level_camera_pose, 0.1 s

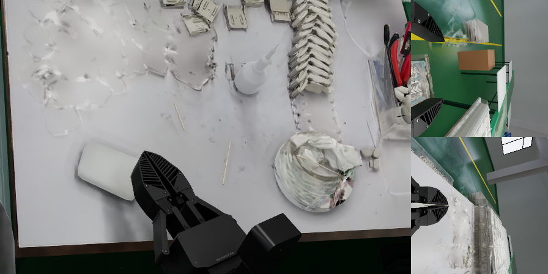R 208 775 338, -52 19 83, 86 16 49, 1. L -315 661 435, 4 26 96, 100 -1 -4, 94. Camera 846, 31 85 42, 94 -34 0
R552694334448519583586516549001 L421665359504526596600499496094

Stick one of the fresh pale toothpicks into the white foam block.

R551695334450512586586520547000
